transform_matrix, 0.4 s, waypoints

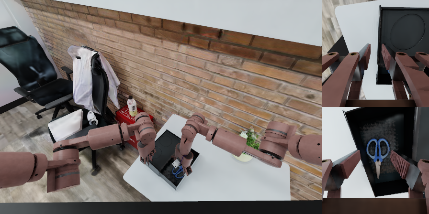R 371 -105 81, 1 0 -100, 80 60 1, 60. L 397 62 115, -3 -2 -100, 77 -64 -1, 23. Base. Camera 58 1 839, 72 0 -69, -1 -100 0
right matrix: -0.596 0.803 0.006 0.371 0.803 0.596 0.001 -0.105 -0.002 0.006 -1.000 0.081; gripper: 0.060
left matrix: 0.634 0.772 -0.031 0.397 0.772 -0.635 -0.021 0.062 -0.035 -0.011 -0.999 0.115; gripper: 0.023
base: 0.000 0.000 0.000

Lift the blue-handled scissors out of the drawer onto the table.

right matrix: -0.611 0.792 0.006 0.374 0.792 0.611 -0.001 -0.105 -0.004 0.004 -1.000 0.076; gripper: 0.053
left matrix: 0.636 0.771 -0.030 0.397 0.771 -0.637 -0.020 0.062 -0.034 -0.010 -0.999 0.114; gripper: 0.024
